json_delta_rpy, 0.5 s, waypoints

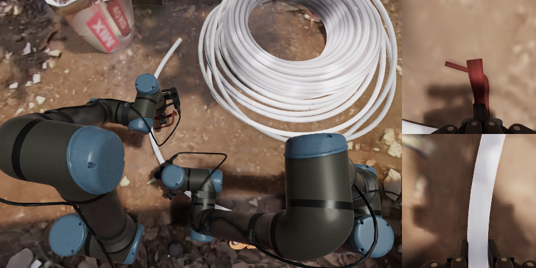R 161 138 37, -1 0 -100, 74 -67 -1, 24. L 466 224 80, -1 -4 -100, -96 -28 2, 1. Camera 77 43 1131, 28 1 -96, 1 -100 -1

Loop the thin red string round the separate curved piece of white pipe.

{"right": {"position": {"x": 0.0, "y": 0.2, "z": 0.2}, "rotation": {"roll": 0.0, "pitch": 0.1, "yaw": 0.0}, "grip": 0.00}, "left": {"position": {"x": -13.2, "y": -54.5, "z": -38.3}, "rotation": {"roll": 2.5, "pitch": 0.0, "yaw": 0.0}, "grip": 0.00}}
